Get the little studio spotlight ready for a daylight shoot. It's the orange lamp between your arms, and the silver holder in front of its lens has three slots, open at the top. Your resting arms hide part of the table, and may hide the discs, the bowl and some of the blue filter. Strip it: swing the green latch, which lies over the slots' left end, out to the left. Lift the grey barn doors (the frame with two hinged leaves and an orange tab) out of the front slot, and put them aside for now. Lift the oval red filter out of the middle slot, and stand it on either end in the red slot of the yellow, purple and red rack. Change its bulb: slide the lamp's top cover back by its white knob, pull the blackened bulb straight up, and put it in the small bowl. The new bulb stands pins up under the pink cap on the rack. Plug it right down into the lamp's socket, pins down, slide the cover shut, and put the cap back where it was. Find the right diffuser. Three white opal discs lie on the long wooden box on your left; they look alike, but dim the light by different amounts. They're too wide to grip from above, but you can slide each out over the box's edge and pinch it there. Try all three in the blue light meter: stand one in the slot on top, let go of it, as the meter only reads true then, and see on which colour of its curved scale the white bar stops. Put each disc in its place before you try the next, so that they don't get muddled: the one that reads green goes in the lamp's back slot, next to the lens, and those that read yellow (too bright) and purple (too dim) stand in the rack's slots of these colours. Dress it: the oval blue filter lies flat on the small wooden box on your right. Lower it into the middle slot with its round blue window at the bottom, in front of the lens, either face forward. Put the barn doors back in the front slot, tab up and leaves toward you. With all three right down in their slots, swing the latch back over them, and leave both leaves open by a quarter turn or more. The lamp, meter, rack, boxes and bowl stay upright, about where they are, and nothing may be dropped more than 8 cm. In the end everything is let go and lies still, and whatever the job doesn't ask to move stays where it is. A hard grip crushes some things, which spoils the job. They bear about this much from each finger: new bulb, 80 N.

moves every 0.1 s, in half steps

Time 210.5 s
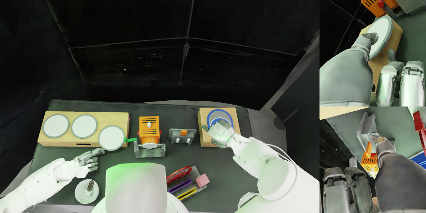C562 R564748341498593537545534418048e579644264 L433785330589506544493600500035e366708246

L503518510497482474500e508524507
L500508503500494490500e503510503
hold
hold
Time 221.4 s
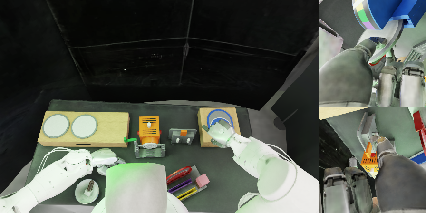C562 R564748341498593537545534418048e579644264 L459778305553576464556501583004e369716249

L500500500500498500532
L500500500500498500532
L499500498500500500521
hold
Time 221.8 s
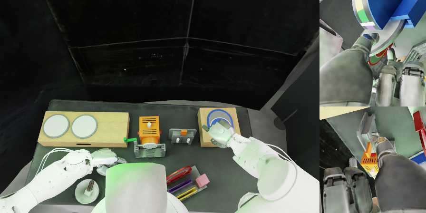C562 R564748341498593537545534418048e579644264 L459778305553576464555501583030e369716249

hold
hold
hold
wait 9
L500500500500500500468
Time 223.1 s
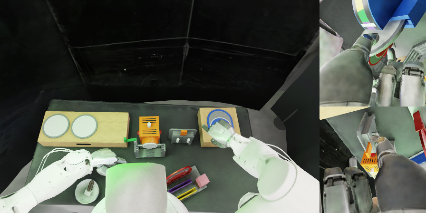C562 R564748341498593537545534418048e579644264 L459778305553576464555501583020e369716249

L500500500500500500468
L500500500500500500493
hold
hold
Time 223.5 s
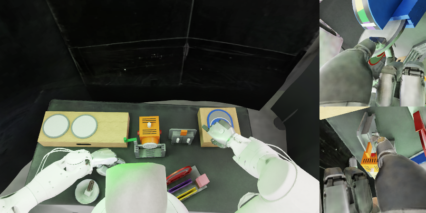C562 R564748341498593537545534418048e579644264 L459778305553576464555501583004e369715249

hold
L500488500
L500476500
L500472500
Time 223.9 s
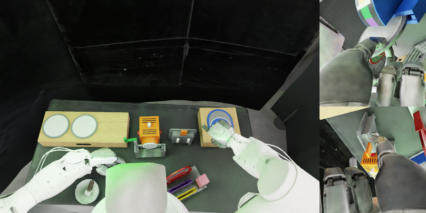C562 R564748341498593537545534418048e579644264 L459775305553576464555501583004e369714249

L501472502
L500470503
L498470501
L498472501
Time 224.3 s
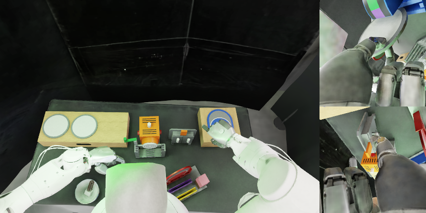C562 R564748341498593537545534418048e579644264 L459769305553576464555501583004e367711248

L500484500
L501482502
L501474502
L498470501
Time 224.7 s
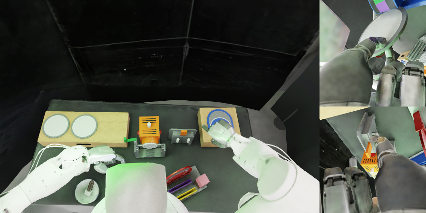C562 R564748341498593537545534418048e579644264 L459764305553576464555501583004e367709248

L498472501
L500472503
L501472502
L500470500
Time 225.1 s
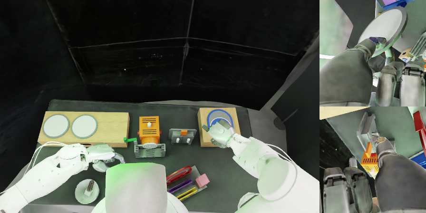C562 R564748341498593537545534418048e579644264 L459759305553576464555501583004e366706247

L498482501
L498496501
hold
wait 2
R487460554514494491500e481492508
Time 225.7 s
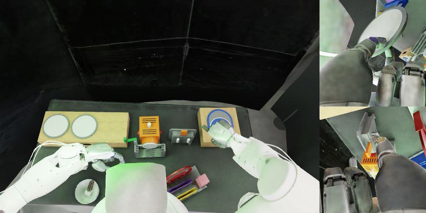C562 R563746343499592539546535419048e578644265 L459757305553576464555501583004e366705247

R445378648536484478500e444478523
R420356655542482479500e435476525
R451426573521490491500e466488512
R490488513
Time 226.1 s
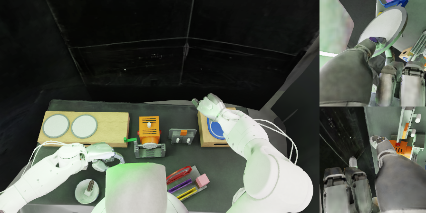C562 R553726365504582557557545431048e570641268 L459757305553576464555501583004e366705247

hold
hold
hold
L520488528502492493499e506516511
L562458586506476479499e522546539
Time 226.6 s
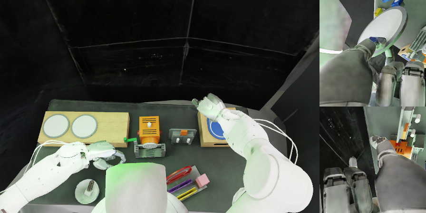C562 R553726365504582557557545431048e570641268 L462755310559575468550498586004e367707249

L593432621509468470499e537564565
L578436593505476475499e534548558
L536470538501490489499e517520527
L509494508
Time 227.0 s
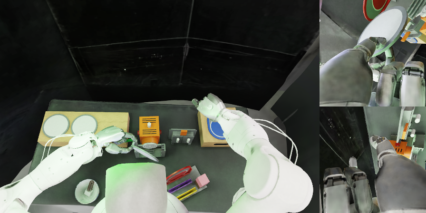C562 R553726365504582557557545431048e570641268 L474746325572567479537489592004e372715258

hold
hold
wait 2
L508498516503496500499e508508509
L534492558509486498499e526528533
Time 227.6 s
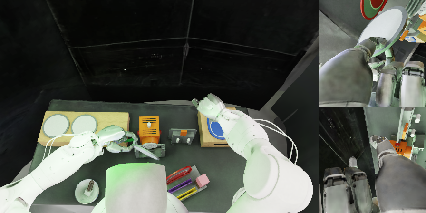C562 R553726365504582557557545431048e570641268 L476745329572567483534487593004e374717260

L568480599515474496499e553548562
L593464618518466493499e576552580
L601452611516466492499e587544582
L592450585511474491499e582530570
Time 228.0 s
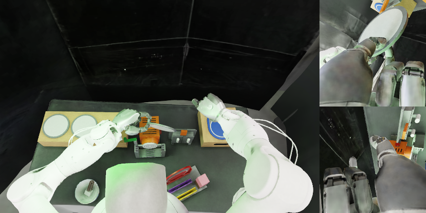C562 R553726365504582557557545431048e570641268 L493739351576565508511476596004e388726274

L563462549508484494499e557516544
L527484517503494497499e522504518
L507496502
hold
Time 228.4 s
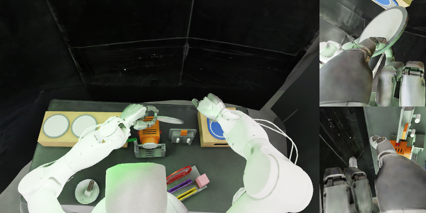C562 R553726365504582557557545431048e570641268 L499735355577563513506474596004e394728279

hold
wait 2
R495506494498506507500e512504496
R482520478491520528500e543516486
R464528459482532548500e574530474
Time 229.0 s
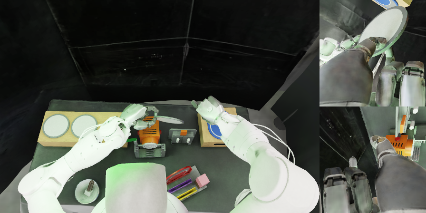C562 R550729362497585552543548424048e576643266 L499735355577563513506474596004e394728279

R452528447477534555500e585542465
R448518449478528549500e578544465
R464508465485516533500e549532475
R484500487496506514500e520512489
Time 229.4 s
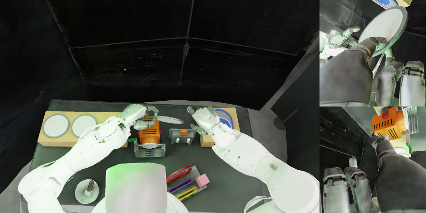C562 R542733353480588543516546412048e589650260 L499735355577563513506474596004e394728279

R496498498
hold
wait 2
R492502499495504507500e510510500
R475508495488512523500e535540495
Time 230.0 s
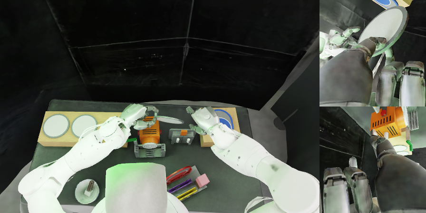C562 R540733352476588541510544411048e591653259 L499735355577563513506474596004e394728279

R466510489482520538500e558572489
R471506487477526545500e565588478
R484500487477524539500e555582473
R495496491485516525500e534554478
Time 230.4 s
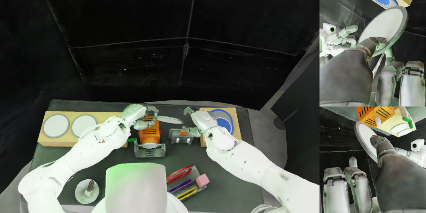C562 R535734350458585533485530406048e602668256 L499735355577563513506474596004e394728279

R500498497495506509500e512522490
hold
hold
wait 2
R493502501500500500484
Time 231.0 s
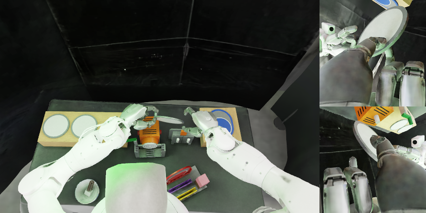C562 R535734350457584533483528406043e604670255 L499735355577563513506474596004e394728279

R488504502500500500484
R488506502500502500495
R490506503
R494502502
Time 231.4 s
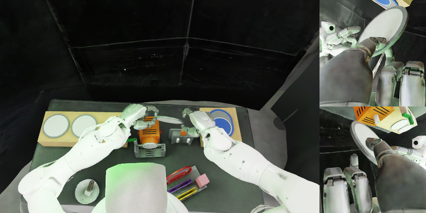C562 R532735350457584533482528406030e602670257 L499735355577563513506474596004e394728279

R496502501
R493504501
R491504502
R491502502
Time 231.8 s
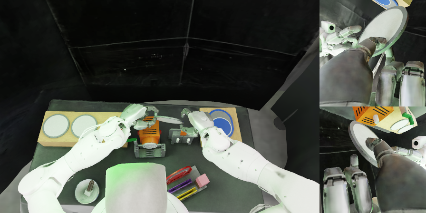C562 R531736350457584533482528406030e602669259 L499735355577563513506474596004e394728279

R494502502
R494504502
R494504502
R494502502
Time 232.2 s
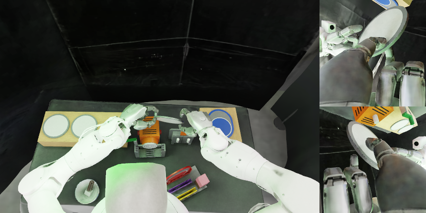C562 R530737351457584533482528406030e601669260 L499735355577563513506474596004e394728279

R494502502
R493502501
R493504501
R493504501
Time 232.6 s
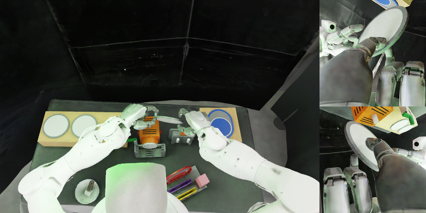C562 R528737351457584533482528406030e600669262 L499735355577563513506474596004e394728279

R494502502
R498500501500500500469
R500500500500500500469
R500500500500500500494
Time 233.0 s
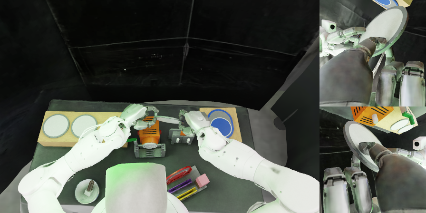C562 R528737351457584533482528406004e600669262 L499735355577563513506474596004e394728279

hold
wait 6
L498500501500500500527
L498500501500500500527
L500500500500500500518
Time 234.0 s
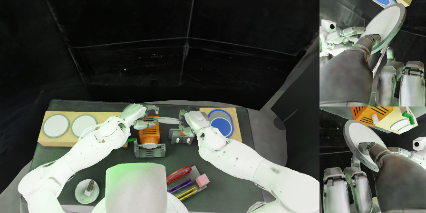C562 R528737351457584533482528406003e600669262 L499735355577563513505474596024e394728279

hold
hold
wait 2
L494500499
L490498500
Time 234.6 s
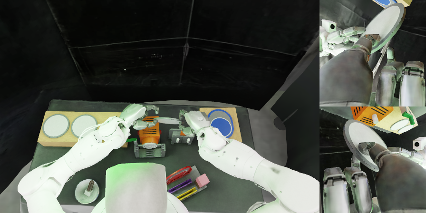C562 R528737351457584533482528406003e600669262 L499735355577563513506474596026e393727279

L490498500
L491498502
L491498502
L491496502
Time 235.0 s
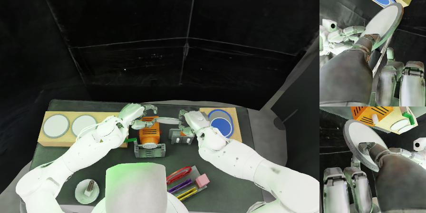C562 R528737351457584533482528406003e600669262 L497734355577563513506474596026e392727278

L493496501
L493498501
L493498501
L493498501
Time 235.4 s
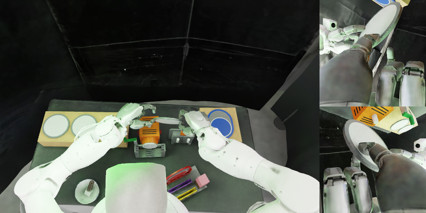C562 R528737351457584533482528406003e600669262 L495734356577563513506474596026e391726278

L493498501
L493498501
L493498501
L493498501
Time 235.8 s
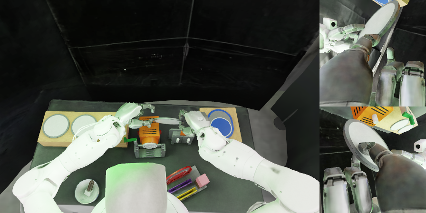C562 R528737351457584533482528406003e600669262 L494733356577563513505473596026e390726277

L494500499
L496500498
hold
hold
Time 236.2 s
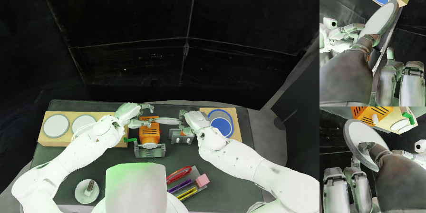C562 R528737351457584533482528406003e600670262 L493733356577563513505473596026e390726277

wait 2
R501496502498500504500e508512494
R508484501493502513500e525536477
R526468500486504524500e542562453
R549456497484506528500e547576434
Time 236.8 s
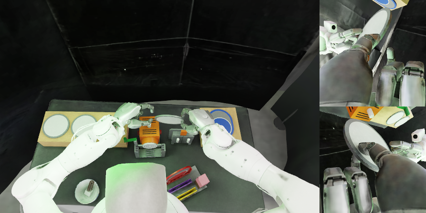C562 R531732351448580528478519404003e605677256 L493733356577563513505474596026e390726277

R569452493486508527500e542576422
R574458486488508523500e529564428
R555474489491506515500e517538451
R525490495498504507500e506514479
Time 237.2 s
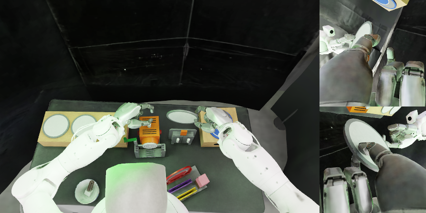C562 R543725349438575525472508404003e611688243 L493733356577563513505474596026e390726277

R504498499
hold
hold
hold
R499500498e500500500
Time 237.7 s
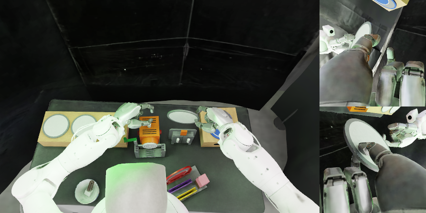C562 R543725349438574525471509405003e611689243 L493733356577563513505474596026e390726277

R494500499500498500500e500500503
R489500496502494499500e498502504
R482502494502492499500e499504506
R477502490502490499500e499506506
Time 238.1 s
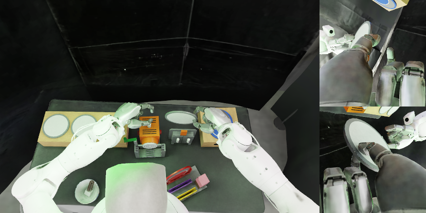C562 R541725348437574523476510404003e611689244 L493733356577563513505474596026e390726277

R471502487502488499500e499508506
R467502485503486500500e498510507
R466502484503484500500e499512508
R464502481503482500500e499514508
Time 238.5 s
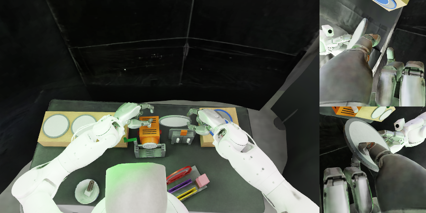C562 R534725345435574518486512402003e611692245 L493733356577563513505474596026e390726277

R460502479506482501500e499516508
R457502476506480501500e499516508
R457500473504480502500e498518507
R460500470504480502500e498522507
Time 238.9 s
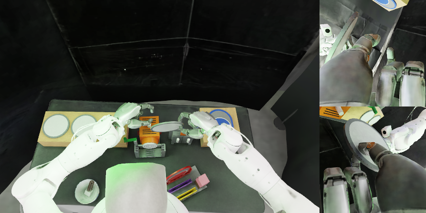C562 R525725340432572511500516401003e610695247 L493733356577563513505474596026e390726277

R462502469505478503500e498524504
R464502468505478503500e498526504
R467500465505480503500e498528501
R469500466507480505500e497530497
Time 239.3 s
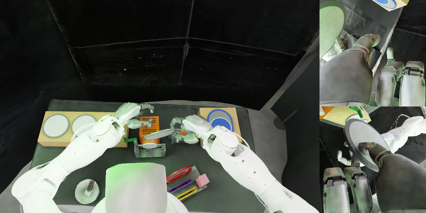C562 R518724334429570505513520403003e610700248 L493733356577563513505474596026e390726277

R474500465508480504500e498530494
R479500465507482502500e498530491
R485500466505484503500e498530488
R491502466505486503500e497530484
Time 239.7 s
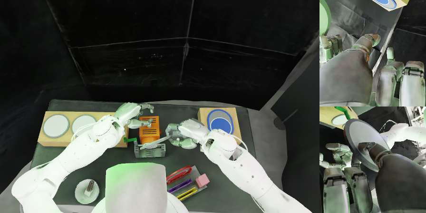C562 R513723326427568499527527408003e610707245 L493733356577563513505474596026e390726277

R496504467507486502500e498530481
R502504468507486502500e498528478
R506506469506490501500e498526476
R512510470504492499500e497524471
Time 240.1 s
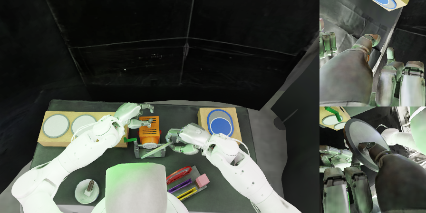C562 R514723321426567496534532411003e609712241 L493733356577563513505474596026e390726277

R514512470504492499500e499522470
R519512472503492497500e498518468
R524514473505494496500e498514466
R525516474503496495500e498512463
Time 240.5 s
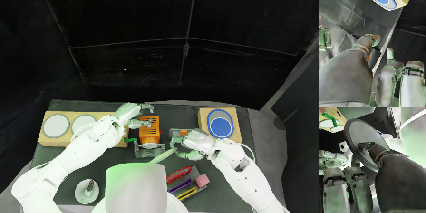C562 R519726314428569495539535415003e609717234 L493733356577563513505474596026e390726277

R527520473502496493500e499508464
R530518473501496492500e498504463
R530520473500498490500e499502464
R530520476501498489500e499498464
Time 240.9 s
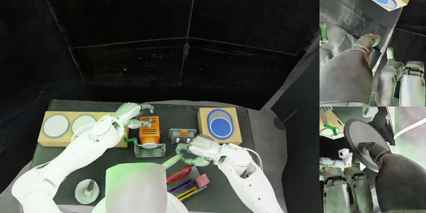C562 R524729310432573495543534416003e609718227 L493733356577563513505474596026e390726277

R531522475500498490500e499496467
R531520475500498490500e499494467
R530520476498498488500e499492470
R526518479498498488500e500490474
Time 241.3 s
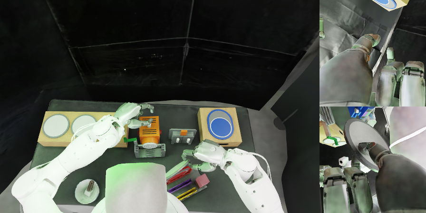C562 R532733304439579494547530417003e608716220 L493733356577563513505474596026e390726277

R524518478498498488500e500488477
R524516478497498490500e500488477
R520514481497498490500e499490480
R519512485498498491500e500490484
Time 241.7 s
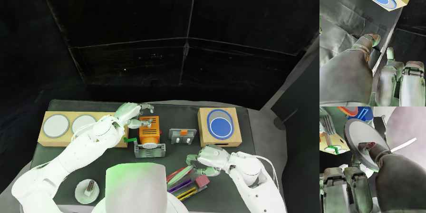C562 R537736300446583492550525417003e608714215 L493733356577563513505474596026e390726277

R516510487498500491500e500492487
R511508488498500494500e500494490
R508506491e499494493
R505504496500498497500e500496497
